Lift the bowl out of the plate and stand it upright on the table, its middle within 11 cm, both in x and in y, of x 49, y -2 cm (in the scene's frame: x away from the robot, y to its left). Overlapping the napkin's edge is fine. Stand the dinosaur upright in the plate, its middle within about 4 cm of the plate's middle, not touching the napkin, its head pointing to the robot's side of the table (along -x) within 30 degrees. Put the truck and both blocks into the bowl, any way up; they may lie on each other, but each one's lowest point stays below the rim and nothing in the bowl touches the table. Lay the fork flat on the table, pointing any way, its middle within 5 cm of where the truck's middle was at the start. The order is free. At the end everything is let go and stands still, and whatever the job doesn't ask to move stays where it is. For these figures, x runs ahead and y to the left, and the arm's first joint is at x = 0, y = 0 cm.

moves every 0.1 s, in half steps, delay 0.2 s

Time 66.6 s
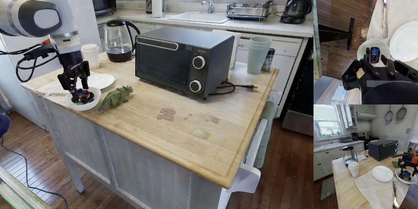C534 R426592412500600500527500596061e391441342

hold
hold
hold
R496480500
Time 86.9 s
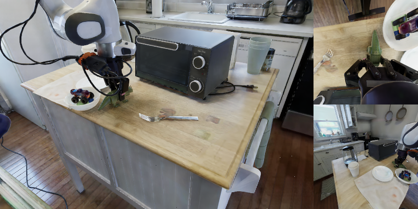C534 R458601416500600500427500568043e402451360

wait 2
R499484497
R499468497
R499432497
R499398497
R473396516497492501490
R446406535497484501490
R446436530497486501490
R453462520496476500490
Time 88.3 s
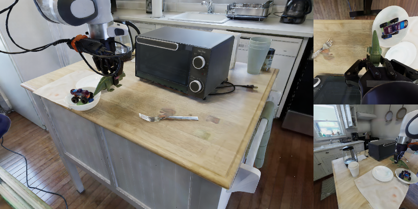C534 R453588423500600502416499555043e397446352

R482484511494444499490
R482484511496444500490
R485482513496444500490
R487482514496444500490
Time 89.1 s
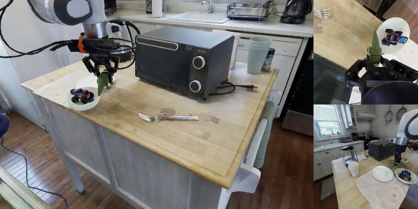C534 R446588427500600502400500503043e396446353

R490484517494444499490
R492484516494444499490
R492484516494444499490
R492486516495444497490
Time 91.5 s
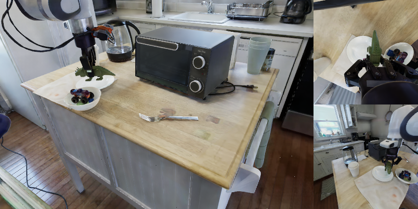C534 R429587443499600503508503400043e395447356

R495494520493444497490
R495494520493444497490
R494494522495446497490
R494494522495446497490
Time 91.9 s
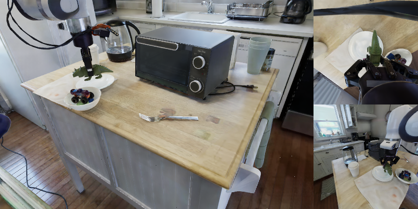C534 R426587445499600503536503407043e395448357

R494496523495444497490
R495514520493452497490
R499528517493460497490
R503528512493472497490
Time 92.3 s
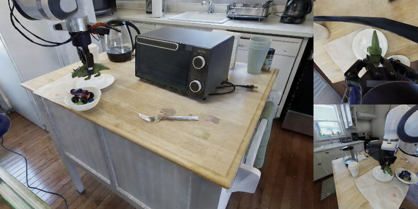C534 R424587448498600503560503420043e396449359

R508532512495484496490
R512530512497492497490e527520522
R513526515498496495490e527518519
R514524513
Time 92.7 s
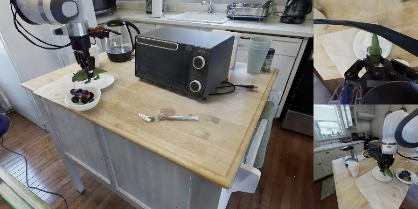C534 R422592448498600500570502429043e397451362

R513518515
R510516516
R508514517
R509516515
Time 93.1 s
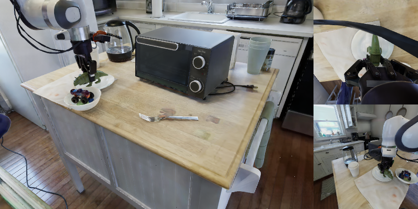C534 R422596448498600500572501430043e400452363

R510514516
R511508514
R511504514e515508507
R510502511
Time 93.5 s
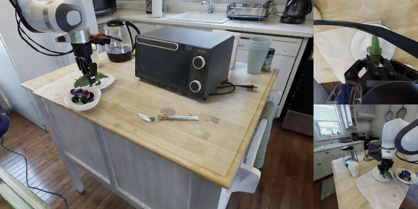C534 R422598448498600500572502430043e401453365

R510502511
R510502511
R510502511
R508502510500502496527
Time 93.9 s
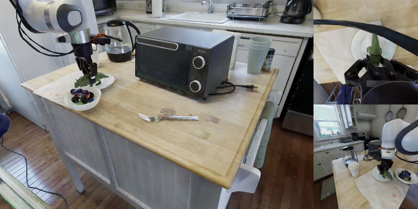C534 R422598448498600500572502430043e402454365

R508502510500502496527
R507500510499502497527
R507500508499502497520
R507500508499502497511
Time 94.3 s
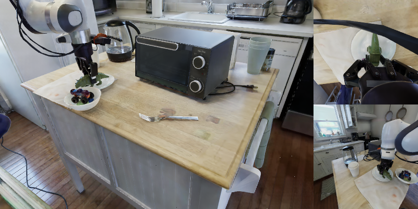C534 R423598449499600500572501431054e402454365

R506500505
R506500505
R506500505
R506500507
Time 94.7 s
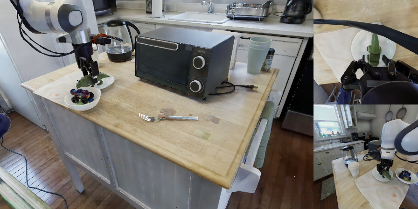C534 R423598449499600500572501430070e402454365

R506500507
R505500504
R503500503
hold
hold
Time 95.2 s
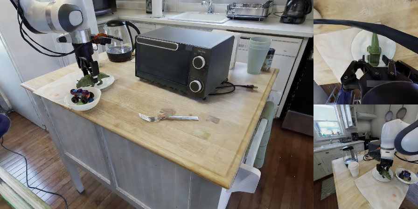C534 R423598449499600501572501430070e402454365

hold
R504500502
hold
hold
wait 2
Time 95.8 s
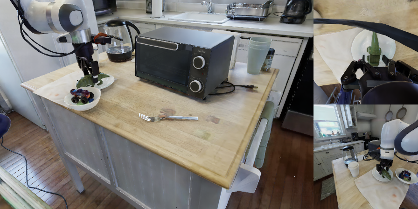C534 R424598450500600501571500430070e403454365

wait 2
R499482497
R499466497
R499436497
R500408496
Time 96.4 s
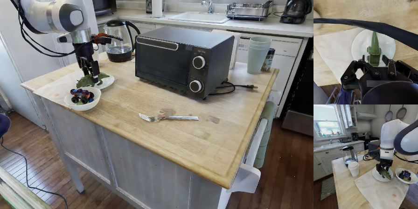C534 R424598450500600500571500430070e403454365

R499386493500500500518
R496374489502500501518
R491384487501500503516
R489400486503500503506
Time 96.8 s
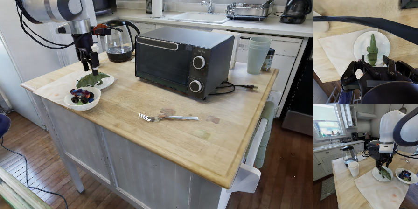C534 R425588451501600499571499430077e401451361

R486436487
R486464487502498505500
R486486487501496507500
R486494487501496507500
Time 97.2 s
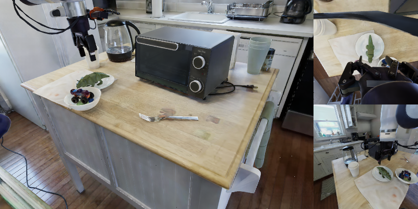C534 R425574451503600500570498429087e397447354

R488496488501496507500
R487494490501498507500
R487494490501498507500
R486494491502498505500
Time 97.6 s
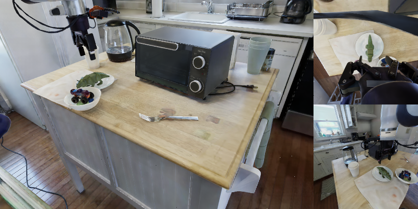C534 R425574451502600499570498429087e396446354

R486494491502496505500
R486494491502496505500
R486494491502496505500
R488494492502498505500
R489494490502498505500
R489494490
R491494491
R491494491
R491494491
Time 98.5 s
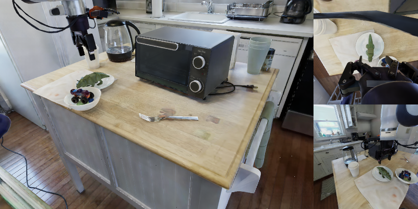C534 R425574451502600499570498429087e396446354

R491494491
R491494491
R493494490
R497494492
R498494495
R499496497
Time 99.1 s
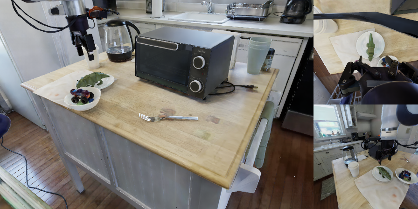C534 R424574450500600500571500429087e396446353

hold
hold
hold
hold
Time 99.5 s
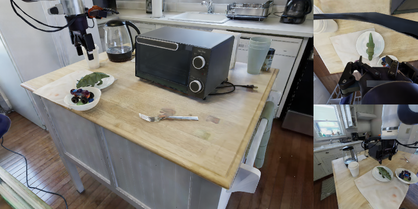C534 R423573450500600500571500429087e395445353

hold
hold
hold
hold
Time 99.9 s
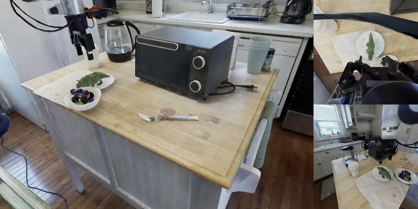C534 R423573450500600500571500429087e395445352

hold
hold
hold
hold
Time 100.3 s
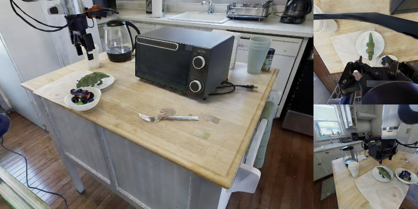C534 R423573450500600500571500429087e395445352

hold
hold
hold
hold
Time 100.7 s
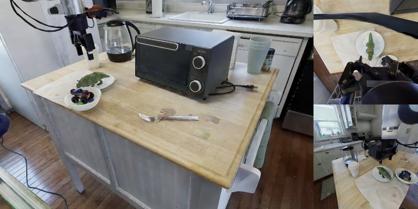C534 R424573450500600500571500429087e395445352

done
